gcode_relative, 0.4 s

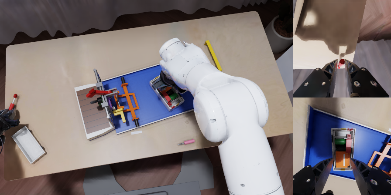R 520 -114 82, 5 1 -100, -44 90 -1, 45. L 518 529 30, 72 -10 -69, 13 99 -1, 15. Camera 172 15 999, 31 -4 -95, -14 -99 0

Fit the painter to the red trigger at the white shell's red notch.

T1 G91 G1 X0.0 Y0.0 Z0.0 A0.0 B0.0 C0.0 S44.6
T2 G91 G1 X-0.5 Y-0.1 Z7.4 A0.0 B-0.2 C0.0 S0.0
